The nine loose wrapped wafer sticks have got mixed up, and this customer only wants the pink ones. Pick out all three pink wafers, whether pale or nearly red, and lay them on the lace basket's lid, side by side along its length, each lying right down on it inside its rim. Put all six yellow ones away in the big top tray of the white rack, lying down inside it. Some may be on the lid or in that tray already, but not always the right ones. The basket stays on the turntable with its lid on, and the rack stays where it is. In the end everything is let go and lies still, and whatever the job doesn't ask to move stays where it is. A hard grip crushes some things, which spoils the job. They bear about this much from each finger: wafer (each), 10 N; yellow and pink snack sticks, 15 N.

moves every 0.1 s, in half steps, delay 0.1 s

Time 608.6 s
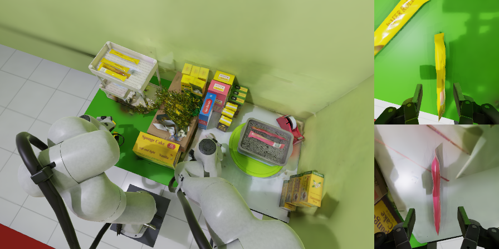C569 R518770300497600501581503441071e534620223 L392778329499600500600501506053e430620276

R503514512500502494500 L504498499
R504510507500502494500 L504498499
R502508506500500494500 L504498499
R502508506 L504498499
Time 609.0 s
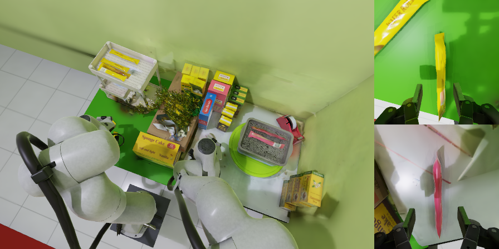C569 R518770301497600501581503441071e531621223 L392778329499600499600501506053e430621276

R500508506 L504498499
R501508504
R503506503
R502504501
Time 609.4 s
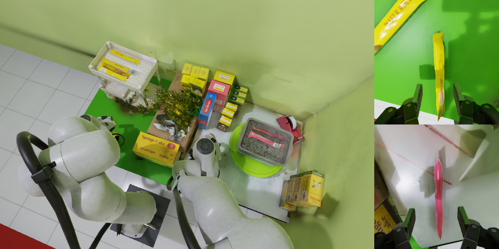C569 R517771302499600501581502441071e529622223 L392778329500600499600500506053e430621276

hold
hold
R497498497
R497498497
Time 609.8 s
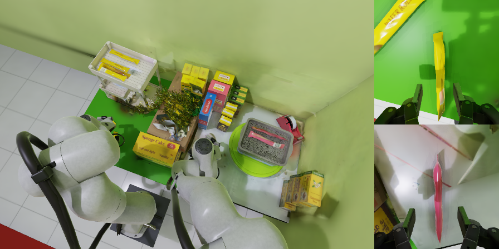C569 R518772302501600502581500441071e527623223 L392778329500600499600500505053e430621276

R497498497
R498498499
R498498499
hold
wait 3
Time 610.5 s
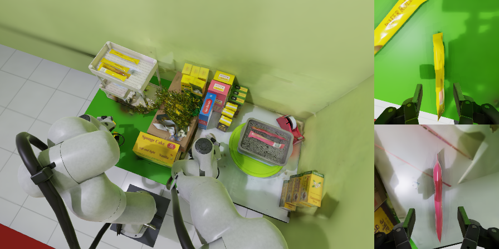C569 R518772302501600501581500441071e527623223 L392777329500600499600500506053e430620275

R498498499
hold
hold
hold
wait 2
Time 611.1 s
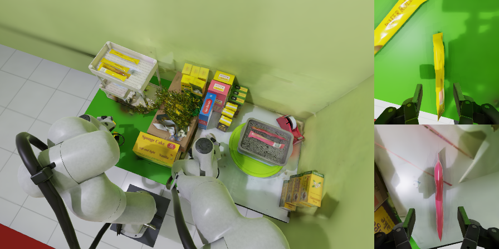C569 R517771302500600501581501441071e528622223 L392777329500600499600500506053e430620275

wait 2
R502512493 L499510496
R503524489500502500500 L496522493502502499500
R503530487 L494528493
R506534492 L493534496
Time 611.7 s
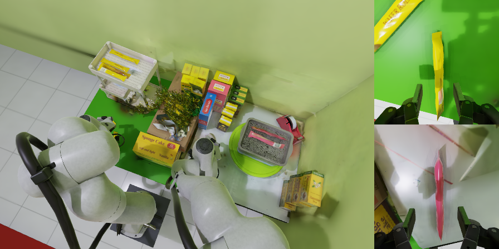C569 R517772301498600500581502441071e527623224 L393778329501600499600499506053e430621276

R510534499 L489536497
R514534505504500493500 L485538500
R513534509504500493500 L486538502501504504500
R513532511506500492500 L485536504502504506500
